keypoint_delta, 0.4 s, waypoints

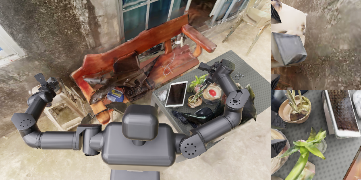R 550 1042 622, -10 99 -4, 50 8 86, 21. L -667 1071 643, -45 64 62, 81 0 59, 94. Camera 1223, 1 87 49, 100 -1 0

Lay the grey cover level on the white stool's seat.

R500500500498500496502500504 L509468494500501498500502498
